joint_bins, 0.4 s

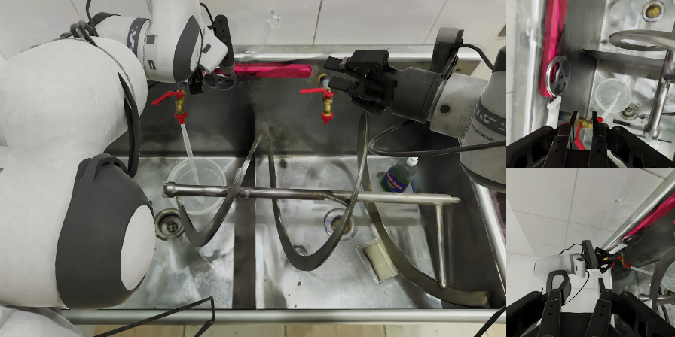R joints -22 -27 3 -146 85 110 -37, 505 -143 782, 56 79 -26, 0 -31 -95, 45. L joints -3 16 -4 -109 4 138 71, 673 131 565, 23 0 -97, -96 -15 -22, 24. Camera 73 3 1250, 47 -1 -88, -1 -100 0

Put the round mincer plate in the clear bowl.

128 128 128 128 128 128 128 130 124 155 126 170 131 112 138 72
